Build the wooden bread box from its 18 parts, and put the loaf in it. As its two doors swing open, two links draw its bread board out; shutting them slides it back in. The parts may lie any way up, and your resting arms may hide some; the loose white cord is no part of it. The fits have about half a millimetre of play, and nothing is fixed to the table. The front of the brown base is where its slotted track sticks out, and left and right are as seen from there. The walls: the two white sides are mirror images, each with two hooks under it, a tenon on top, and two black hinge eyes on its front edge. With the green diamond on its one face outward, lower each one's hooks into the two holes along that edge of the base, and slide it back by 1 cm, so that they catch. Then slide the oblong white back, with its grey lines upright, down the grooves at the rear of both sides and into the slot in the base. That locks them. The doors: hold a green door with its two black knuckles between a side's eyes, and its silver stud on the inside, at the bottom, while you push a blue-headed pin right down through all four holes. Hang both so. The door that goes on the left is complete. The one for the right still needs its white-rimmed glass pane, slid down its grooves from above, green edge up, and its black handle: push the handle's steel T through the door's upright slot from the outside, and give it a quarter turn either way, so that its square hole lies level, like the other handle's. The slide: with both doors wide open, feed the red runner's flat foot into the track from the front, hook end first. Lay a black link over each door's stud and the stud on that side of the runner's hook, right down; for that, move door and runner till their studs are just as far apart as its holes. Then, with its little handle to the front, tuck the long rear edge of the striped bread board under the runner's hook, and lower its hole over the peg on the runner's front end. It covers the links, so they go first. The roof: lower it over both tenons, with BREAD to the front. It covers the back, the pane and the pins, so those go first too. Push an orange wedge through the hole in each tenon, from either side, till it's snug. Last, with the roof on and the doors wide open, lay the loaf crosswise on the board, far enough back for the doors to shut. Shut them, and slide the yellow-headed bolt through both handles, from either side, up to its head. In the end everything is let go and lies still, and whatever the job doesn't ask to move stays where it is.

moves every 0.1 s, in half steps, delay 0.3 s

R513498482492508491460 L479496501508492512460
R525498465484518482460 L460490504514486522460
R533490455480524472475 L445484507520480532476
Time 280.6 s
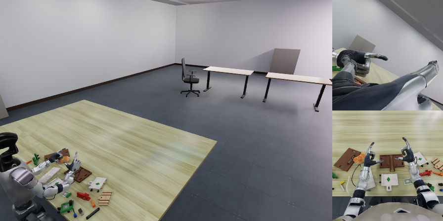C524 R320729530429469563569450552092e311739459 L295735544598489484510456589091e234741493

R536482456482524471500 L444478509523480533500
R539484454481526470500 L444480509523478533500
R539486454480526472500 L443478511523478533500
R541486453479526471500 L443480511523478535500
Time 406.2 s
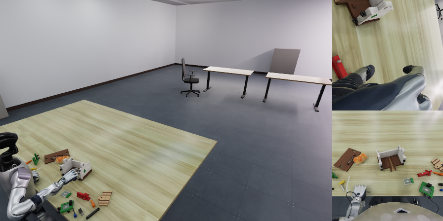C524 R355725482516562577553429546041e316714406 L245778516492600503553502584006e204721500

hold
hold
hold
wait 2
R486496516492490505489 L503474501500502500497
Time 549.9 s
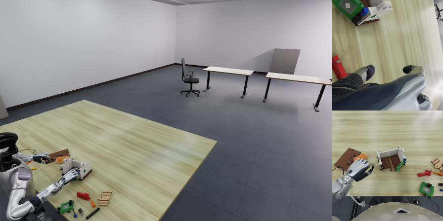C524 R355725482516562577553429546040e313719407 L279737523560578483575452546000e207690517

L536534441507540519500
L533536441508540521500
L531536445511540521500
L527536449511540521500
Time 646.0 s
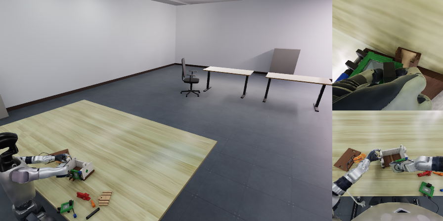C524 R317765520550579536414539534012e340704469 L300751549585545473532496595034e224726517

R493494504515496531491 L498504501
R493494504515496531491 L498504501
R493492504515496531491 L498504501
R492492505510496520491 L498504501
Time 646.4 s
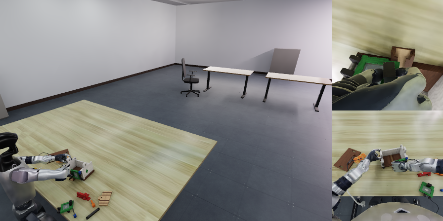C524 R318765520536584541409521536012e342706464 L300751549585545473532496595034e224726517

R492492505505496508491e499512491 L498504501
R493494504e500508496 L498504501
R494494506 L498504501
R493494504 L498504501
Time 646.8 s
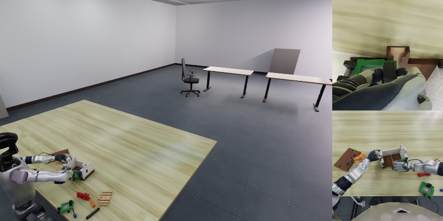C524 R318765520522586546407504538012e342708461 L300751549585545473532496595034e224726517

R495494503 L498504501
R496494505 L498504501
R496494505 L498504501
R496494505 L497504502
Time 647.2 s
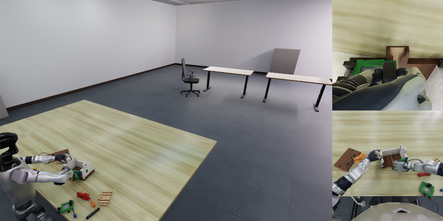C524 R317765520522586546407504537012e342709460 L300751549585545473532496595034e224726517

R496494505 L497504502
R496494505 L498504501
R496496505 L498504501
R497496502 L498504501
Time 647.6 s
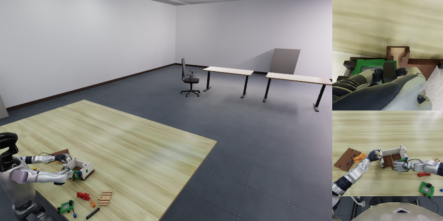C524 R318765520523586546407505537012e342709461 L300751549585545473532496595034e224726517

R497496502 L498504501
R497496502 L498504501
R497498502 L497504502
L498504501
L498504501
L498504501
L498504501
L498504501
L498504501
L497502502
L497504502
L498504501
R500496500501500502526 L498504501
R500494500501500502526 L498504501
R500494500501500502519 L498504501
R514506496497504495505 L498504501
R516506495497504495500 L497504502
R516506495497504495500 L497504502
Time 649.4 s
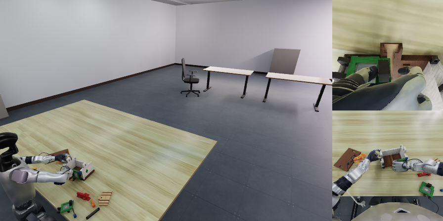C524 R315763521519585549406502534030e342709461 L300751549585545473532496595034e224726517

R516506495497504495500 L498504501
R515506498497504495500 L497504502
R515506498498504497500 L497504502
R513506499 L498504501
R512504500 L497504502
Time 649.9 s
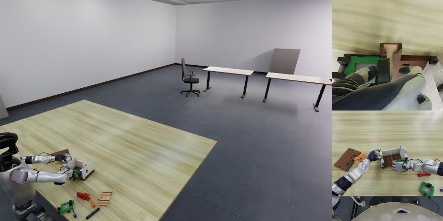C524 R315763521519585548406502534031e342709461 L300751549585545473532496595034e224726517

R509504499 L497504502
R506502498 L497504502
R504502500 L497504502
L497504502
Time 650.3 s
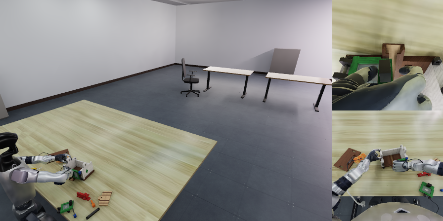C524 R316764521520586548406503535031e342708461 L300751549585545473532496595034e224726517

L497504502
L497504502
R494482494 L497504502
R491464489 L497504502
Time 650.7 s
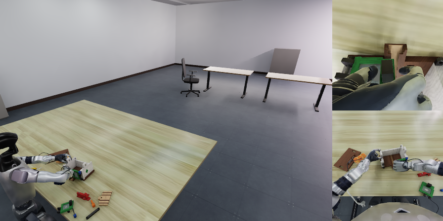C524 R317764521521586547407504535031e343708460 L300751549585545473532496595034e224726517

R486448485 L498502501
R481444486 L497504502
R485462491 L497504502
R488480496 L497502502
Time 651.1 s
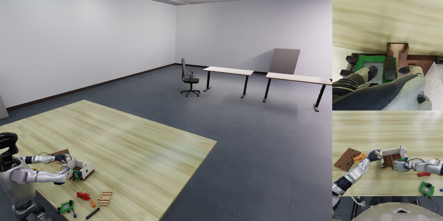C524 R317760519522585547407505536031e343706459 L300751549585545473532496595034e224726517

R492492503 L497504502
R497492502 L498504501
R497494502 L498504501
R497494502 L497504502
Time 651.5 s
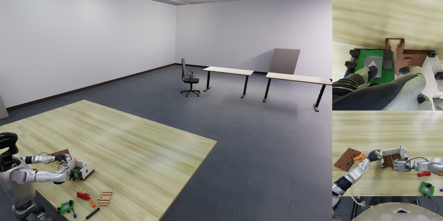C524 R315756518521586547407504535031e344703457 L300751549585545473532496595034e224726517

R499496503 L497504502
R498496501 L497502502
L497502502
L498504501
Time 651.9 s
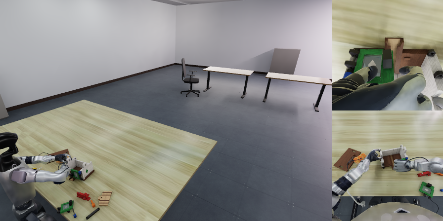C524 R315755518521586547407504535031e344703457 L300751549585545473532496595034e224726517

L498504501
L497504502
L497502502
R519484485504510507512 L498502501
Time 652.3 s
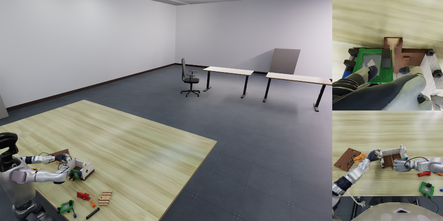C524 R315755518521586547406503535031e345702455 L300751549585545473532496595034e224726516

R540466470508518516512
R542460466510520520507 L499502503
R535458466511518521500
R538458464512520523500
R537464469511518521500
R537464469512520523500
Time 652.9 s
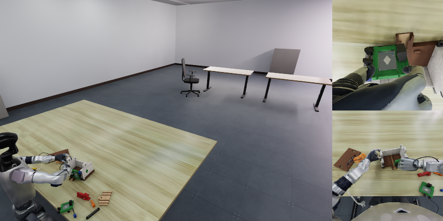C524 R323749512519585549411494546040e346699447 L300751549585545473532496595034e224726516

R541462464511522524500
R537470469508520521500
R536468470511522521500
R541466464513524525500
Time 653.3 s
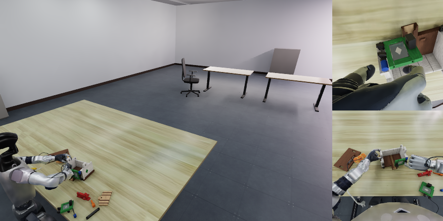C524 R330743507516584551418482555040e345695439 L300751549585545473532496595034e224726516

R537474469509522518500
R534474471511522521500
R541472467511526524500
R550468456511532529500 L498500501
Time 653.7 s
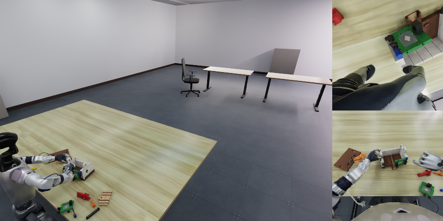C524 R338736500513582555431468565040e342689431 L300751549585545473532496595034e224726516

R549472457512534530500
R545478459512534533500 L494500499500498500490
R543480460513536532500 L493500497
R538484464512536530500 L490500495500496500490
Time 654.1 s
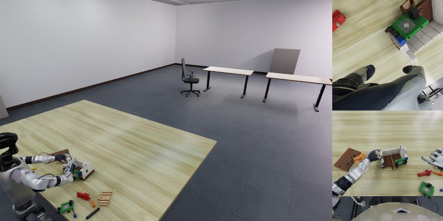C524 R344730495510579560447453571040e339685426 L300751549585545473532496595034e224726516

R537488465511536531500 L488502496
R532492468511536531500 L487500494500494500490
R526494469511534531500 L485500495
R517502478507524522500 L489500498
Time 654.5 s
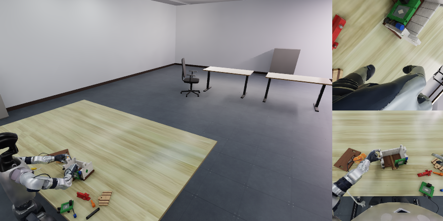C524 R351725490509575565471440574040e336682424 L300751548586545474530496595034e223726516

R513504480507524522500 L489502498501496502490
R513506480508528523500 L486502497
R511506481505522518500 L489502498
R510508482506524520500 L490502499499496503490
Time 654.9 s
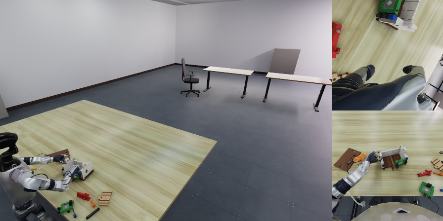C524 R354723487509572569491432572040e335681422 L298751547586544476529496596034e222726515

R509510480508528523500 L488502500
R508512479509534530500 L489502498
R506514480509536530500 L490502499
R504516481508536531500 L491502501
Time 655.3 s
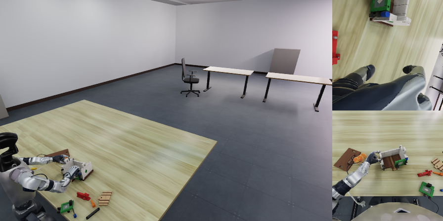C524 R354722486509569572507427568040e334680422 L298751546587545477528496596034e221726514

R500518481509536532500 L492502503
R498520482509536532500 L492502503
R498520485511536531500 L492502503
R499518487504524521500 L492502503
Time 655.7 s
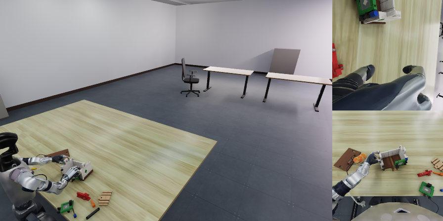C524 R355723484512564576532425558040e334681422 L297751546587545477527496596034e221726514

R500516488499512510500 L493502504
R501512490497504502500 L493502504
R501510490 L493502504
R499512491 L493502504
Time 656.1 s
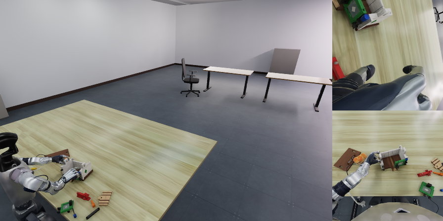C524 R354724483515561578552428546040e335682422 L297751546586545477527496596034e221726514

R499512491 L493504504
R500510493 L493502504
R500506496 L493502504
L493504504
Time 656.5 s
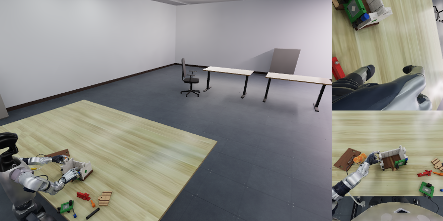C524 R354725483516561577553429546040e335682422 L297751546586545477527496596034e221726514

L493502504
L493502504
L493504504
L493502504
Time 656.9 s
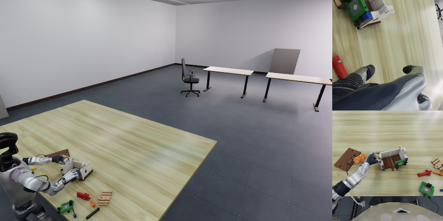C524 R354725482516562577553429546040e335682422 L297751546586545477527496596034e221726514

L498502501501498502515
L503500501501498502515
L503500501501498502514
L502496503
L502496503
L502494503
L502494503
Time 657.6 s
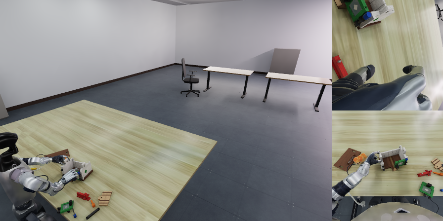C524 R354725482516562577553429547040e335682422 L297752545586546477527497596041e221727514

L500494504
L499494503
L501496502
hold
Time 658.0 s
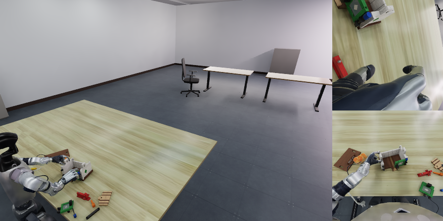C524 R354725482515562577553429547040e335682422 L297752545586546478527497596042e221727514

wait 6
R504494507485498498489 L484490505
R509486513471494495489 L468482509
R505480523463492490495 L455474515
R499484529460490490500 L456466516
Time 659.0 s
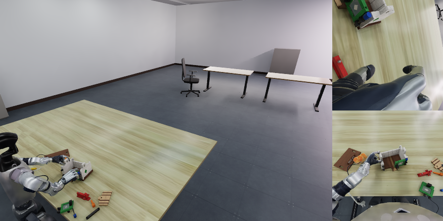C524 R355726482516564575553431549039e334681422 L297752545586547477527497596042e220726514

R493490533460490490500 L455458515515498498500
R489492535462490489500 L451454512526494500500
R478500543462490489500 L450450511537492505500
R469508551461490487500 L452448510543490508500
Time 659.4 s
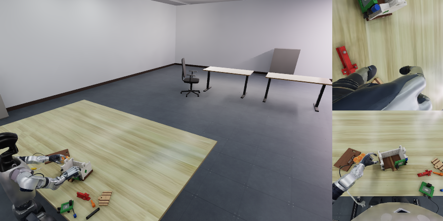C524 R355724485515578561548440564033e333679421 L289750547584549477527498596042e214722513

R459514555464492488500 L454450510544490510500
R457516556467494486500 L457454511541492509500
R467508545477498486500 L469460511535494506500
R468506542482500487500 L470462509532494506500
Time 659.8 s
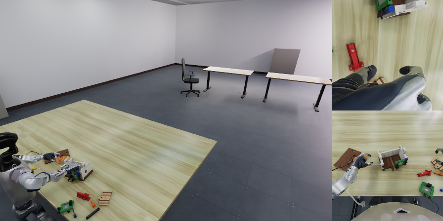C524 R349728494515592537540460582033e338684427 L278744547581557491523482596042e206716510

R464510544484500486500 L470464509532492506500
R453522549481496489500e512552608 L464464511533492507500
R459534543477500491500e499546605 L466462510533494507500
R459532543480500491500 L465462508533494507500
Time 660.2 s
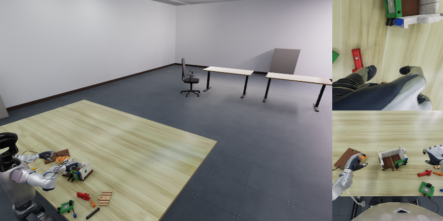C524 R342731501517595525536470589033e344694439 L273741547579562502521470593042e203711508

R457528549482498490500 L468462509535494506500
R456530547483498492500 L468462509535494506500
R456534547483500492500e464534573 L468462509536494508500
R456534547483500492500e458540560 L467462507536494508500
